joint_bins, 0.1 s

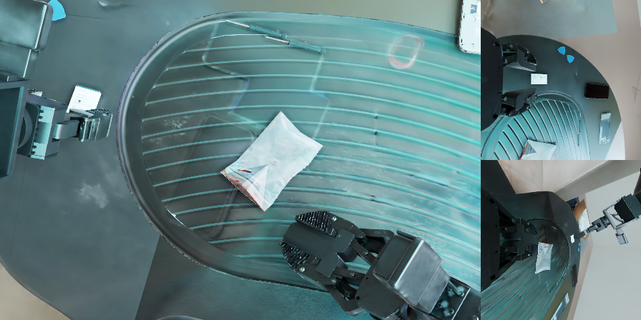R joints 28 -59 11 -155 -36 38 1, 266 -48 43, 47 71 -53, 84 -55 0, 0. L joints -107 69 -117 -124 127 35 46, 422 220 44, 41 -12 -91, -29 -96 0, 45. Camera 147 3 838, 26 2 -97, -1 -100 -2

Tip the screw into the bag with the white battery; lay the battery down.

128 128 128 128 128 128 128 0 131 127 127 129 125 126 126 142
